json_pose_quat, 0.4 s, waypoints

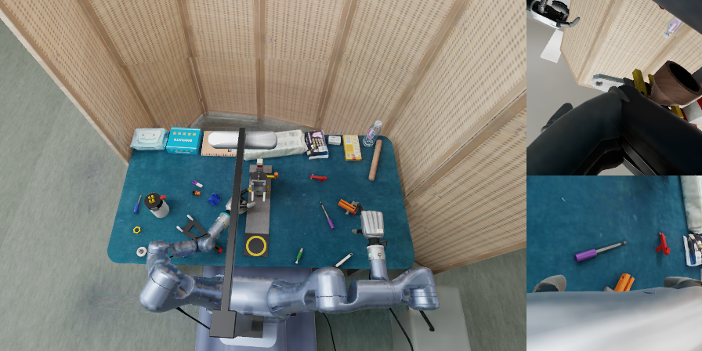R 325 -404 194, 45 40 -80, 87 0 49, 96, tips -13 75 142, -19 157 146, -29 85 92, -45 83 82, -60 78 70. L 433 19 105, 27 -87 41, 88 6 -47, 90, tips 0 73 136, 12 151 145, 19 65 66, 34 65 59, 50 71 53. Camera -83 -48 1322, 46 2 -89, 5 -100 0
{"right": {"position": [0.325, -0.404, 0.194], "rotation": [0.033, 0.631, 0.708, 0.316], "gripper": 0.096, "thumb": [-0.013, 0.075, 0.142], "index": [-0.019, 0.157, 0.146], "middle": [-0.029, 0.085, 0.092], "ring": [-0.045, 0.083, 0.082], "little": [-0.060, 0.078, 0.070]}, "left": {"position": [0.433, 0.019, 0.105], "rotation": [0.521, 0.193, 0.506, -0.659], "gripper": 0.090, "thumb": [0.000, 0.073, 0.136], "index": [0.012, 0.151, 0.145], "middle": [0.019, 0.065, 0.066], "ring": [0.034, 0.065, 0.059], "little": [0.050, 0.071, 0.053]}}

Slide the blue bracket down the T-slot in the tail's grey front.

{"left": {"position": [0.423, 0.030, 0.099], "rotation": [0.483, 0.237, 0.569, -0.622], "gripper": 0.094, "thumb": [0.000, 0.073, 0.135]}}
